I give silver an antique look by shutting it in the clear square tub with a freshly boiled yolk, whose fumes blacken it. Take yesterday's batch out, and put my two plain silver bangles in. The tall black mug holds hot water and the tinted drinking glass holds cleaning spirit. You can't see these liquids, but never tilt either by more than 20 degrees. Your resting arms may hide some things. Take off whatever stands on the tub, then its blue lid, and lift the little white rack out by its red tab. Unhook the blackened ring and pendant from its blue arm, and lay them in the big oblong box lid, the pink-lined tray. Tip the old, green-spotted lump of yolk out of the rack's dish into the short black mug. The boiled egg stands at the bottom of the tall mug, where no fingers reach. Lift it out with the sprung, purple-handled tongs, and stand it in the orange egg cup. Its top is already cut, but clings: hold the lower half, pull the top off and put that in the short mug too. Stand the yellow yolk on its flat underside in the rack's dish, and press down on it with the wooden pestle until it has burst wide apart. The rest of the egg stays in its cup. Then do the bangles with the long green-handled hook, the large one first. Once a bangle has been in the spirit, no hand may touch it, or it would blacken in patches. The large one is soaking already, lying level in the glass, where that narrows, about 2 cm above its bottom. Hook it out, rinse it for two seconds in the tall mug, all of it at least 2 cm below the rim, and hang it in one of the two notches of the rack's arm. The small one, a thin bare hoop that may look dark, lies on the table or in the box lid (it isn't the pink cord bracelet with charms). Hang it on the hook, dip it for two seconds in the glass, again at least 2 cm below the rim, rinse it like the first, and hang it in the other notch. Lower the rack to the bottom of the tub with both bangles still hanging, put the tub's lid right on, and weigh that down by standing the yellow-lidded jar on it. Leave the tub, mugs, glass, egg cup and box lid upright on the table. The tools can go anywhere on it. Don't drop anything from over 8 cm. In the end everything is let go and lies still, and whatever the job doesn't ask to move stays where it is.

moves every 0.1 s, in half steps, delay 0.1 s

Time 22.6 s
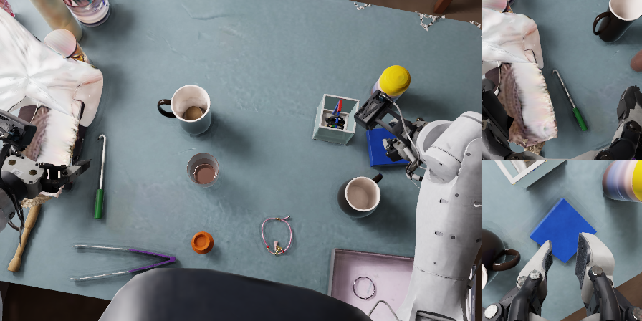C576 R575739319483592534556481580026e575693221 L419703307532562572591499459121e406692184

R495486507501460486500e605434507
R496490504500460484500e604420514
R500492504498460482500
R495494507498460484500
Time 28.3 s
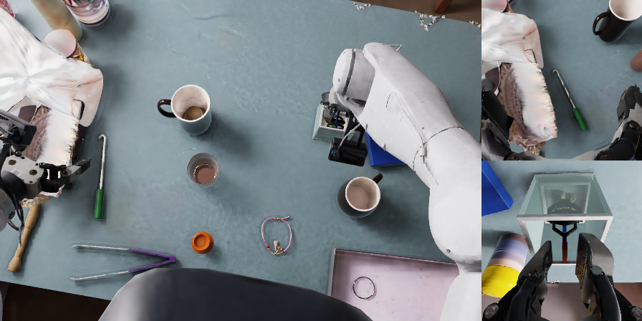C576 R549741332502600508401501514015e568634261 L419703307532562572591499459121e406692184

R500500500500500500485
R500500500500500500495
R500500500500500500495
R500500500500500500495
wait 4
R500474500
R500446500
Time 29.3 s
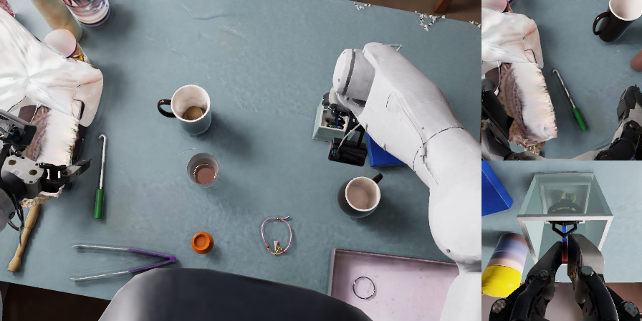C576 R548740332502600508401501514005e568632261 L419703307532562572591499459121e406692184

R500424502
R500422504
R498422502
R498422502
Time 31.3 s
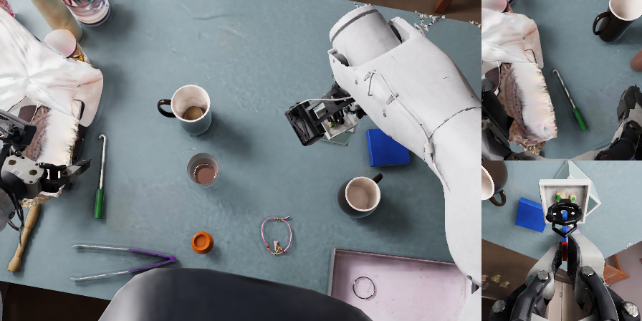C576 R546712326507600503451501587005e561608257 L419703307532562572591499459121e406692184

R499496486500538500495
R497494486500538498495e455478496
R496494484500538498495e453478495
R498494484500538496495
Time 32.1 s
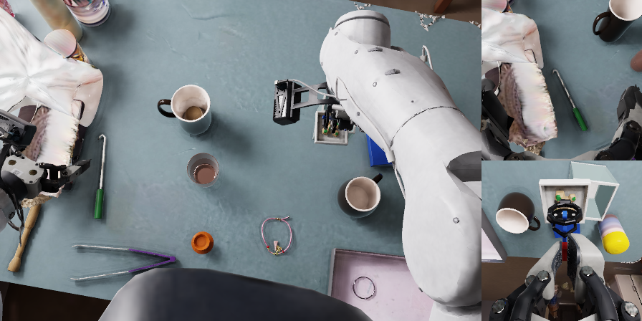C576 R544711318508600498509501600005e550601255 L419703307532562572591499459121e406692184

R489496467500538498495e521488494
R476498460498538504495
R471498453498536502495
R473498450500538500495
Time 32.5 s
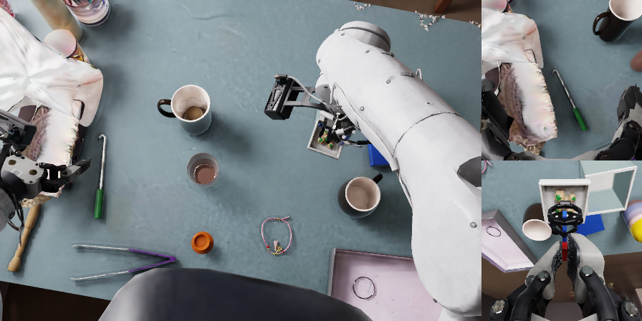C576 R541711311508600496537501593005e550597254 L419703307532562572591499459121e406692184

R466498447500538500495
R464496445500536500495e513478485
R458504446500536500495e515486490
R448510447498538504495
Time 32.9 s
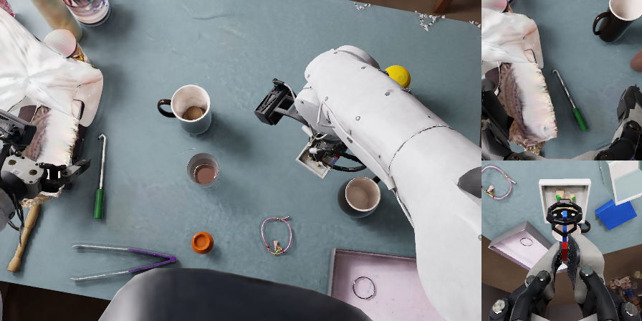C576 R536711302508600496559499581005e550594252 L419703307532562572591499459121e406692184

R460536466498534502495
R474560485498532502495
R485554491498522502495
R492554497498520500495e515544525
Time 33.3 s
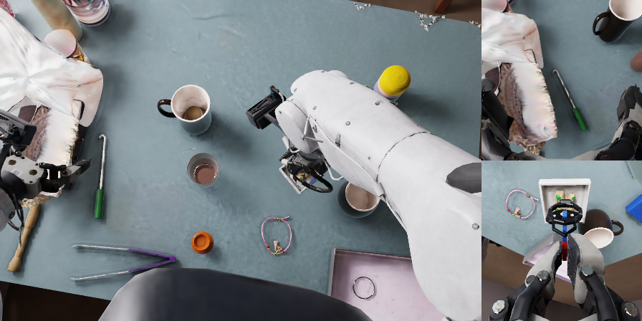C576 R529720296505600493577501563005e550599254 L419703307532562572591499459121e406692184

R493562507500524500495e517554528
R490564501498522502495
R492554501500516502495
R494544503500512502495
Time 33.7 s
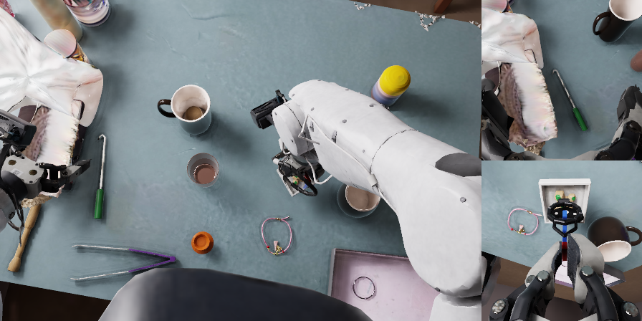C576 R528731298504600493586500551005e551607258 L419703307532562572591499459121e406692184

R496538500500510500495
R498530502500508500495
R498520502e511522507
R498516502e513520505
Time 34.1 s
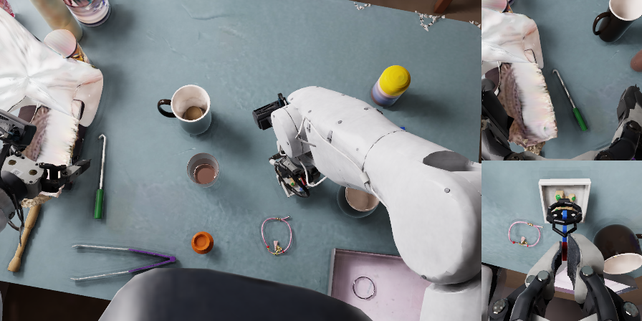C576 R528737298504600493588499547005e551612260 L419703307532562572591499459121e406692184

R496514498
R496514498
R498514500
R498514502
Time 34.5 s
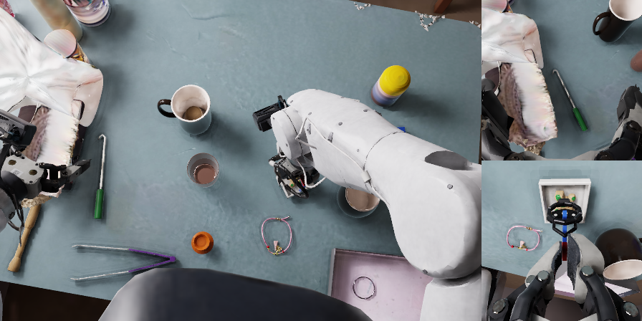C576 R528740298503600493588500547005e552615261 L419703307532562572591499459121e406692184

R500514502
R500508502
R498504500
hold
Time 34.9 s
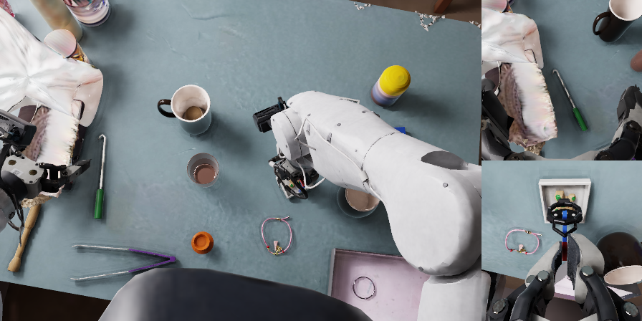C576 R528742298504600493589500547005e552617261 L419703307532562572591499459121e406692184

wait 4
R500500500500500500540
R500498500500500500540
R500498500500500500539
R500500500500500500520
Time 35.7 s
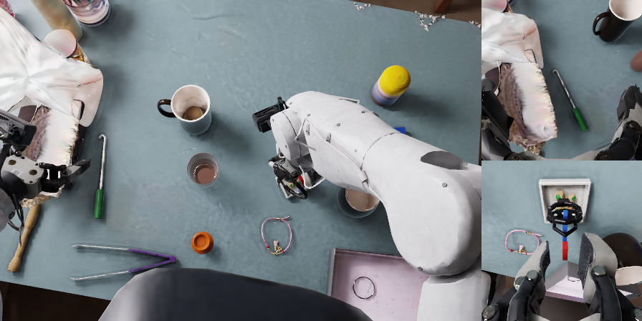C576 R528742298503600493588500547038e552617261 L419703307532562572591499459121e406692184

R500500500500500500507
hold
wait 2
R497506506511500507500
R493512513523500512500
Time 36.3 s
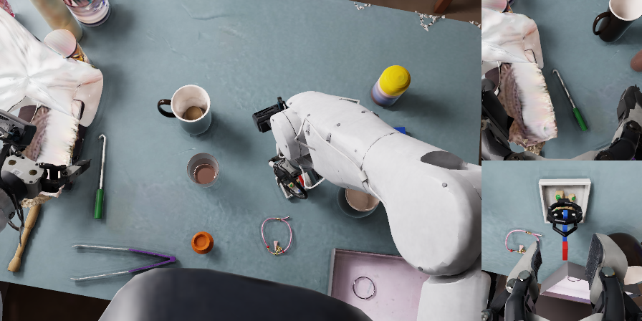C576 R527743299502600497588500547051e553616261 L419703307532562572591499459121e406692184

R497514508525502513500
R495514509525500513500
R495512509523500512500
R496510504519500510500
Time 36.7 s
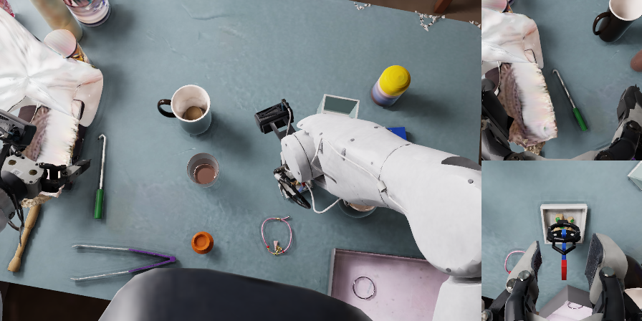C576 R525745303492598516589499546051e558616260 L419703307532562572591499459121e406692184

R498510504517500508500e530510497
R500512502515500509500e530514499
R494512501513502509500
R494512503515500509500
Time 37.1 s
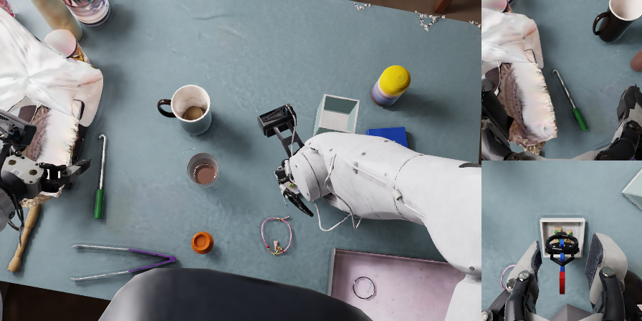C576 R525747305487595528589498546051e563617260 L419703307532562572591499459121e406692184

R496508500511500507500
R501506492
R501504494
R502502496
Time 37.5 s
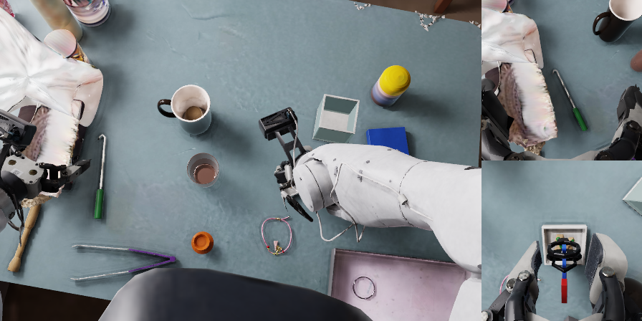C576 R524748306484593533589499546051e565618260 L419703307532562572591499459121e406692184

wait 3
R502502498500500500494
R502502498500500500494
R502500498500500500487
R502500498498500500487
